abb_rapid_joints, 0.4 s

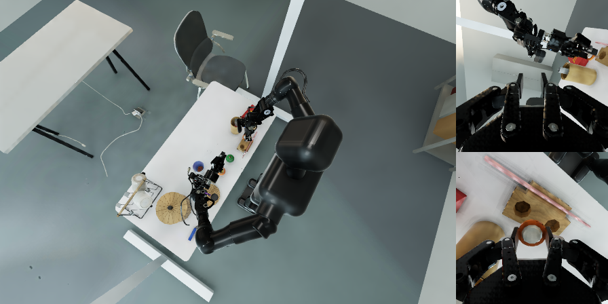R joints 83 -36 -31 95 -64 30 -17, 296 -216 90, 7 13 -99, -58 82 7, 43. L joints -51 38 -6 -79 26 -47 -31, 321 27 304, 7 -100 -1, -25 -1 -97, 30. Camera 147 261 1297, 16 -25 -95, -85 -53 0
T_ROB_R: MoveAbsJ [82.9,-36.1,-31.0,95.3,-64.0,29.8,-16.6], vmax, fine, tool0;
T_ROB_R: g_MoveTo 43.5;
T_ROB_L: MoveAbsJ [-50.8,37.6,-6.4,-79.2,26.3,-46.6,-30.7], vmax, fine, tool0;
T_ROB_L: g_MoveTo 30.2;

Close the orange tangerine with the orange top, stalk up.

T_ROB_R: MoveAbsJ [81.6,-45.6,-29.4,103.0,-75.9,17.0,-6.6], vmax, fine, tool0;
T_ROB_R: g_MoveTo 38.7;
T_ROB_L: MoveAbsJ [-44.7,32.8,-10.3,-74.4,30.5,-47.3,-30.8], vmax, fine, tool0;
T_ROB_L: g_MoveTo 30.5;
